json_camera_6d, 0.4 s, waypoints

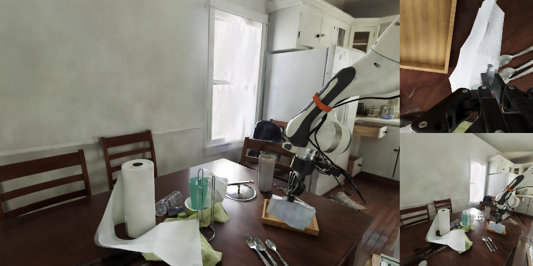R 344 247 800, -22 94 24, -20 20 -96, 9. Camera 584, 1 -98 -22
{"arm": {"position": [0.344, 0.247, 0.800], "rotation": [0.953, 0.263, -0.148, -0.203, 0.197, -0.959], "gripper": 0.009}}

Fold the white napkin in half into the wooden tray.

{"arm": {"position": [0.343, 0.246, 0.795], "rotation": [0.954, 0.260, -0.148, -0.205, 0.205, -0.957], "gripper": 0.000}}
